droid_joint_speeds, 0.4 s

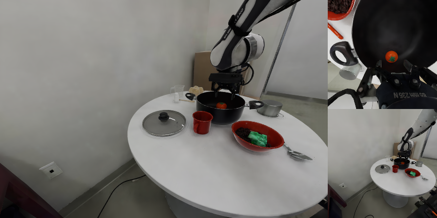R joints 5 41 -21 -99 5 145 47, 673 -190 95, 7 -18 -98, 88 47 -2, 79. Camera 245 356 370, 82 -32 -47, -40 -92 -7

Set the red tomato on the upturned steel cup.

[-0.09, 0.22, 0.06, 0.14, 0.02, 0.10, -0.02, 0.10]
